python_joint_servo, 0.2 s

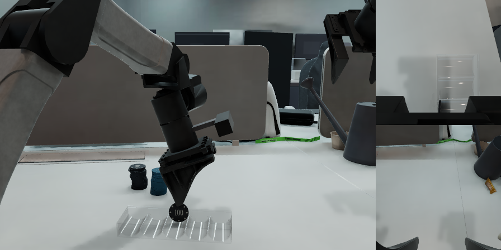R joints -1 76 83 -49 1 1, 343 -311 274, 75 -2 -66, -3 -100 0, 74. L joints -38 124 100 -58 18 65, 332 28 52, -8 -33 -94, -97 24 0, 26. Camera -324 82 328, 97 -10 -20, -11 -99 0
right.servo_j([-0.017, 1.319, 1.455, -0.853, 0.012, 0.012])
right.gripper.move(0.074)
left.servo_j([-0.662, 2.156, 1.745, -1.013, 0.316, 1.129])
left.gripper.move(0.026)

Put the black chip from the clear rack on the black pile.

left.servo_j([-0.663, 2.155, 1.718, -0.996, 0.306, 1.113])
